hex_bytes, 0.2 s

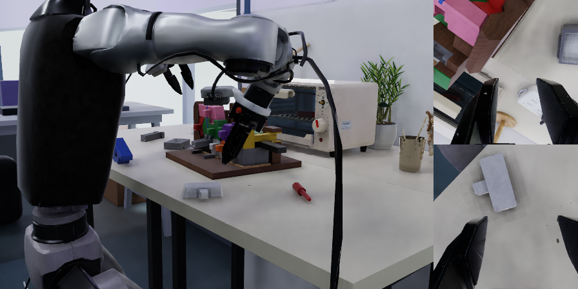R 21 162 766, -44 89 9, 13 -4 99, 60. L -80 69 1130, 46 88 7, -80 38 47, 33. Camera 236, 0 19 98, 100 0 0

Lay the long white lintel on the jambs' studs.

83E79A85E89D83F7194257E596282B80180276D97D
